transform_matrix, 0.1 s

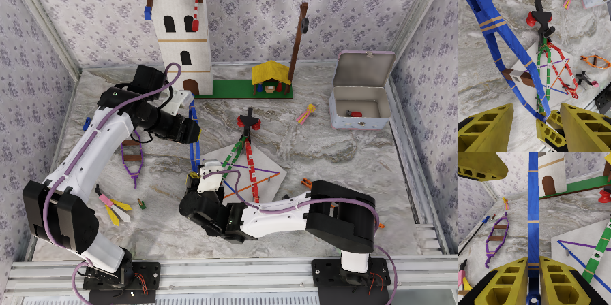R 240 101 125, 88 32 -34, 21 -92 -33, 10. L 317 119 211, 19 -51 -84, -43 -81 40, 49. Camera -152 2 953, 49 1 -87, -1 -100 -2
right matrix: 0.421 0.206 0.883 0.240 -0.219 -0.922 0.320 0.101 0.880 -0.328 -0.343 0.125; gripper: 0.010
left matrix: 0.885 -0.425 0.188 0.317 -0.282 -0.812 -0.511 0.119 0.370 0.400 -0.839 0.211; gripper: 0.049

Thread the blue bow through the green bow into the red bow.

right matrix: 0.428 0.271 0.863 0.248 0.036 -0.958 0.283 0.098 0.903 -0.090 -0.419 0.136; gripper: 0.000
left matrix: 0.938 -0.217 0.269 0.343 -0.087 -0.901 -0.425 0.128 0.335 0.375 -0.864 0.217
